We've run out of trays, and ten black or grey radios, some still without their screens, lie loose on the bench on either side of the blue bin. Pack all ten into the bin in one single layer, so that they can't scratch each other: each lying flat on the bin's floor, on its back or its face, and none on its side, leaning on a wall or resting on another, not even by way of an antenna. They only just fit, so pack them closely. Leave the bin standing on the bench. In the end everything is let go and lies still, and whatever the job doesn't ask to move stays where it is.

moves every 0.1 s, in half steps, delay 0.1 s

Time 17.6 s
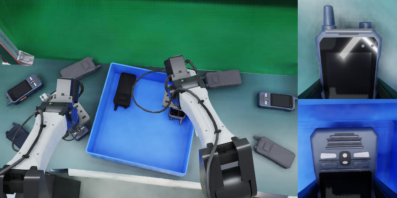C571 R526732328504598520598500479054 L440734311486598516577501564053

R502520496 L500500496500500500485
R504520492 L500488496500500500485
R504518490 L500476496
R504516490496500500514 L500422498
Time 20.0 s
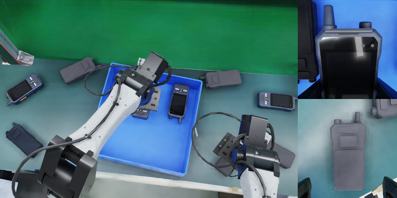C571 R565718283513598518578501438078 L497721326503598519598500481053

R501514484494502500500 L498490504
R501514484494502500500 L498490504
R501514486 L498490504
R501514486 L498490504
R501514486 L498490504
R501512486 L498490502
R501512486 L500490502
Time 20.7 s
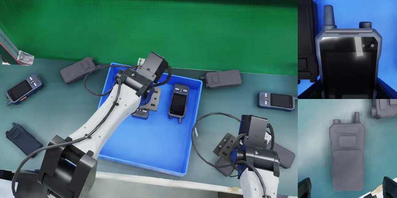C571 R565718283513598518578501438078 L497721326503598519598501481053

R501512486 L500490502
R501512486 L500490502
R501512486 L500490502
R499512488 L500490502
R500508490 L500490502
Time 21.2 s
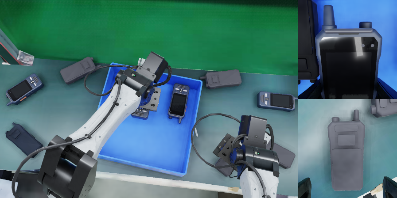C571 R565719282513598516578500438078 L497721326503598519598501480053

R500504494 L500490502
R500502496 L500492502
L500492502
R502502496 L500492502
R502502496 L500492502
R500502496 L500492500
R500502496 L500492502
R500502496 L500492502
R500502496 L500492500
R502502496 L500492500
L500492502
L500492502
L500492500
R502510502500502502500 L502494500
R504518508500502504500 L502498500
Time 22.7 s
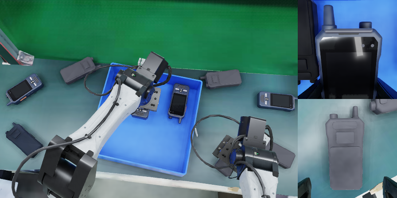C571 R565720281513598516578500437078 L497721327503598520598501480053

R507546516502502506500 L502514498
R507568522500502508500 L502532496
R500566510498500508500 L502542498
R496552502496498506500 L502546502
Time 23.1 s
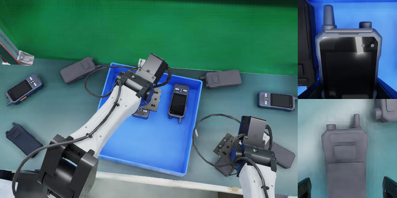C571 R567729284513598516577500436078 L497724327505598522598500480053

R494528502500496502500 L502542510
R494516504500496498500 L501544512492502504490
R494510502 L491544512490502504490
R496510502 L483534517494500502490
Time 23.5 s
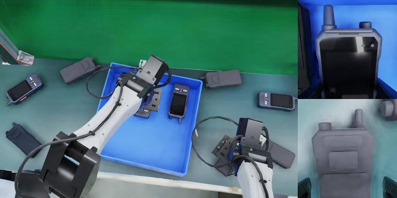C571 R567733284513598516577500437078 L497729329504598521598501479053

R494508502 L465518522
R494504504 L453514522
R494502504 L445506515
R494502504 L442498511496502498490
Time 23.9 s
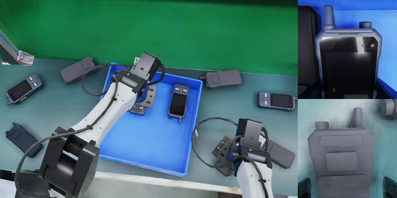C571 R567734284513598515577500437078 L494729331508598521598497478053

R494502504 L441492513
R494502504 L441486515500496504490
R494502506 L468492505500496506490
R494500506 L492496498500498506490
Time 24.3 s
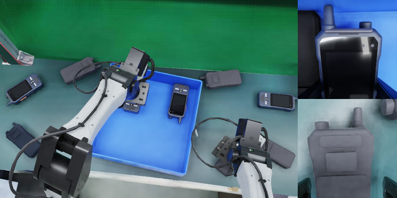C571 R567734284513598516578500437078 L489728333509598520597495478053

R496500504 L504508492500496508490
R496500504 L511522487500496510490
R496500504 L506522490498496510490
R496500502 L504518490496496506490
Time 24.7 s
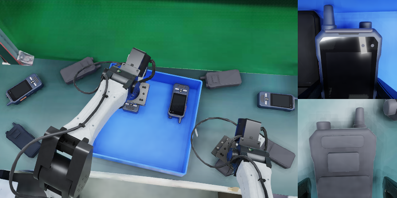C571 R567734284513598515578500437078 L490729333506597521598499478053

R496500504 L500516494496496504490
R496500504 L500516494496496502490
R496500504 L500516494496496502490
R496500504 L500516494496496502490
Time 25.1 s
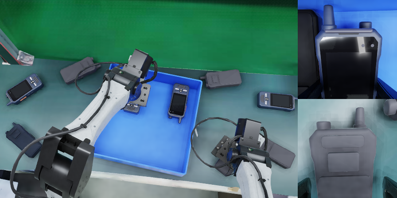C571 R567734284513598515578500437078 L490729333505597522598499478053

R496500504 L502516494496496502490
R498498502 L502516492496496502490
L502516492
L502516492
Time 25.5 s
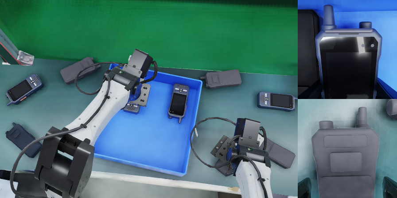C571 R566734284513598515578499438078 L490729333505597522598500479053

L502516492
L502516492
L502514494
L502512496
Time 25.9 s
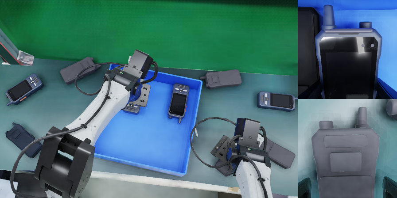C571 R566734284513598515578499438078 L490729333504597522598500480053

L502512496
L502514496
L502512496
L502512496
L502512496
L502512496
L502512496
L502514496
R500498502500500502460 L502516496
R500498502500500502460 L502520496
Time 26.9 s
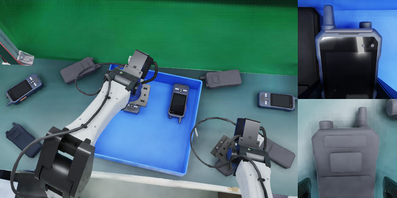C571 R567734284513598515578499438055 L490729333504597522598500480053

R500498502500500500481 L502530496
R500498502500500502484 L502538494
R500486502500500502484 L502540494
R500474502500500502484 L500542494494502500490
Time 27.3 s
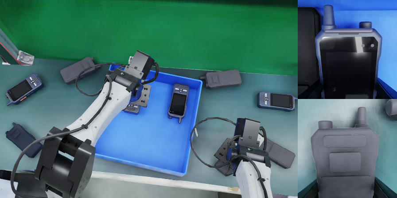C571 R566734283513598514578499438054 L490729333503597524598502481053

R496420510 L500540494492502498514
R495370518508498500490 L502540494492502498507
R468334554516492497490 L502536494492502498507
R443328575518486497490 L496530494492502500500
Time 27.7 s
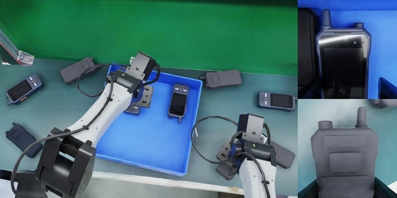C571 R562714285512599511581497441054 L491729332503597524598502480062

R402376591514480499490 L494486492492500498500
R379428602510480500490 L492444492492498498500
R362476600502478502490 L461394482494488498500
R360492599500478500490 L437352489504476494500
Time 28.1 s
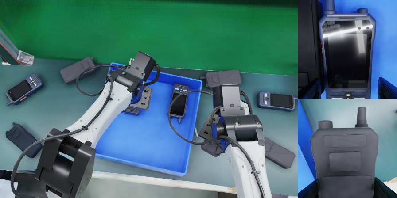C571 R540703301509598517590499457054 L487723327499599515598503482062

R362514598502478500490 L391364473510456492508
R358534601504478500490 L364390464516444491508
R366560600506478500490 L339442439510436496513
R371574602508478502490 L330482424500434500510
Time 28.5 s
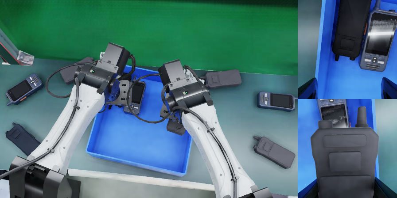C571 R515711317506598519596500473054 L464707321498598521599500511076

R408558578508484502490 L328498420496432500505
R439536559508490502490 L330496422500434500500
R474512535506496502490 L328492422504432498500
R487500525506498502490 L328492420506432496500
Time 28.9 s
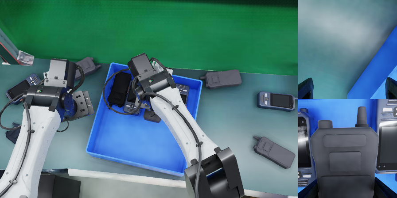C571 R506719324504598520598500478054 L435708308490598518587500549078

R498508508502498498490 L332520422508434496500
R504516500498498498490 L338548423508436494500
R504516500 L373560430502450494500
R504516498 L405558442498466496500
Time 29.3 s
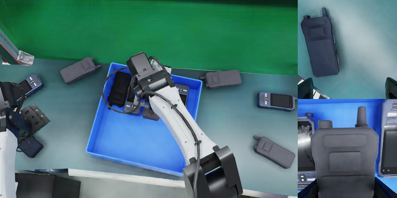C571 R506719324504598520598501478054 L409714297484597517564497576078

R504514500 L455540470494488498500
R504514500 L485532485490500498500
R504514500 L500522492490506498500
R504514500 L500516494494504498500
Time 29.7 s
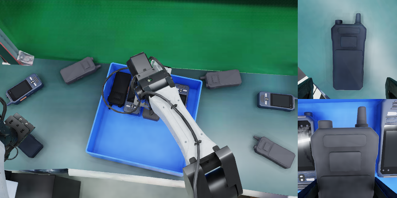C571 R506719324504598520598500478054 L403718294483598514559498580078

R504514500 L500510494494504500500
R502514500 L500510494496504500500
R502514500 L500510492
R504512500 L500510492
R502514500 L500508494
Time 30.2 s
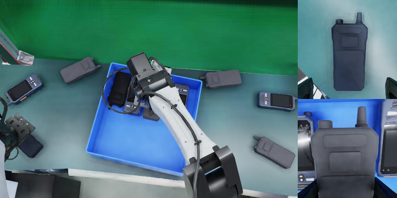C571 R506719324504598520598500478054 L403719294483598514560499580078

R502514500 L500508494
R504512500 L498508494
R504514500 L500506494
R504514500 L500506496
R502512500 L500506496
R502512500 L498506494
R502512502 L498506494
R502512502 L500506494
R502512500 L500506494
R502512500 L500506494
R504518502 L498516498
R504526502498500496490 L496524502
R504542500 L492552506494504498500
R504558498 L492576508494504498500
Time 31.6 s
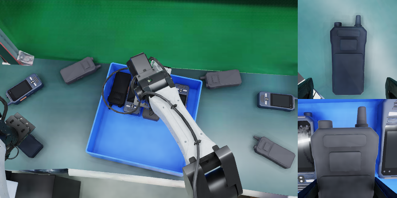C571 R506722325504598521598501478054 L402722296482597516560498580078

R508564500496498494490 L496574500492504496500
R508564506496498494490 L502560490490504496500
R511550516 L502538492494504498500
R513538521 L502526492496504498500
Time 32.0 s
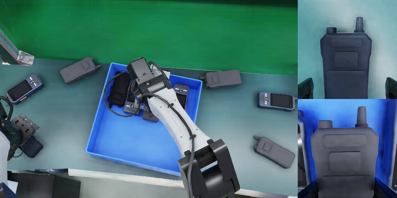C571 R505730325505598519598500478054 L402731297483597514560499580078

R525528517 L502520490494504498500
R531518515 L502520492494504498500
R552510510 L502518492
R572510497 L502516492
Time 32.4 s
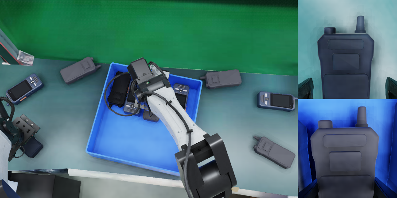C571 R507733327505598519598499479054 L402732297483597514560499580078

R576496491498498500490 L502512492
R580490488 L500512492
R566486495498500500490 L502512492
R554482500 L502512492
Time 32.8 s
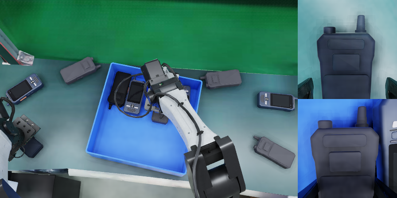C571 R515733325503598518598501480054 L402732297483598514560499580078

R530486505 L502512492
R512488505 L500512492
R502496508 L500510492
R494504510504502494490 L502508494
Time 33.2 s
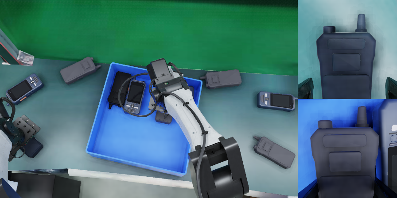C571 R516732325502598518598501480054 L402733296483598513561500579078

R498498510506502494490 L500506496
R498492510504502496490 L500506494
R498492510 L500506494
R500492510 L500506496
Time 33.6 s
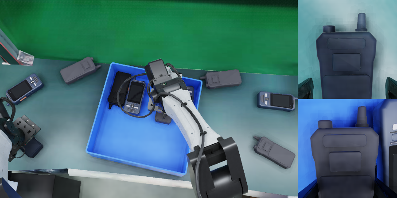C571 R515732325504598518598499480054 L402733296483598513561500579078

R501494512 L500506496
R501494512 L500506494
R500494510 L500506494
R498494510 L500506496
R498494510 L500506496
R500494510 L500506494
R501494512 L500506494
R498494510 L500506496
R498494510 L500506496
R500494510 L500506496
R500494510 L500506494
R498498510 L500506494
R498502510 L500504496
R500510510 L500504496
R500518510 L500504496
R500520508 L500504496
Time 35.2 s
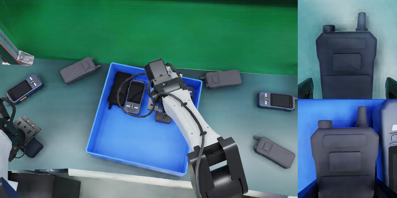C571 R515732326504598520598500480054 L402733296483598513561500579079

R504520502 L500504496
R504518498498502498514 L500504496
R504516498498502498510 L502504498
R506516498498502498506 L502504498
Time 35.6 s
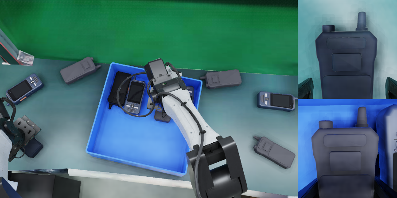C571 R514733327503598521598501480064 L402733296483598513562500579079

R508516496
R508516496
R508516496
R508516496
R508500496
R508484496
R506452498
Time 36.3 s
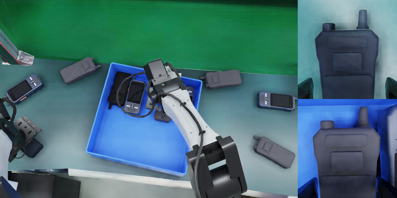C571 R515733326504598519598500480063 L402734296484598512562500579079

R504420504
R483426515504500500460
R463440526510500504460
R435460527510500504466
